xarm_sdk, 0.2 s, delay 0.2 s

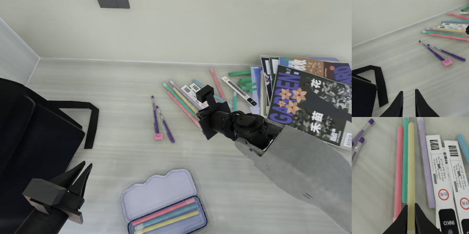R 551 -23 34, 53 46 -71, 66 -75 0, 8. L 349 241 159, 90 -20 -39, -29 -93 -21, 14. Camera 304 37 550, 41 3 -91, 6 -100 -1
right.set_servo_cartesian([551.1, -23.2, 33.7, 180.0, -44.8, 41.3])
right.set_gripper_position(77)
left.set_servo_cartesian([349.0, 240.9, 158.6, -152.0, -63.7, -42.9])
left.set_gripper_position(132)

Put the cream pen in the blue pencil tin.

right.set_servo_cartesian([497.3, -20.3, 75.1, 179.8, -45.5, 57.6])
right.set_gripper_position(0)
left.set_servo_cartesian([349.1, 241.0, 158.7, -152.1, -63.5, -42.9])
left.set_gripper_position(128)
